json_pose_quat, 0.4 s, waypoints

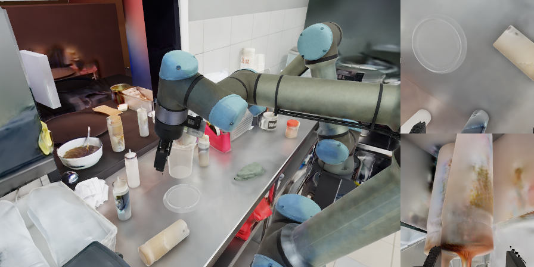R 607 -371 174, 52 -61 -59, 76 65 -1, 58. L 357 447 315, 34 -10 -93, -47 84 -27, 87. Camera -100 873 732, 53 -70 -48, -80 -61 0
{"right": {"position": [0.607, -0.371, 0.174], "rotation": [0.408, 0.373, 0.811, -0.191], "gripper": 0.058}, "left": {"position": [0.357, 0.447, 0.315], "rotation": [0.154, -0.266, 0.946, -0.099], "gripper": 0.087}}

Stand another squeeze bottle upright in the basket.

{"right": {"position": [0.583, -0.401, 0.296], "rotation": [0.343, 0.317, 0.871, -0.153], "gripper": 0.068}, "left": {"position": [0.344, 0.513, 0.215], "rotation": [0.024, -0.535, 0.832, -0.146]}}
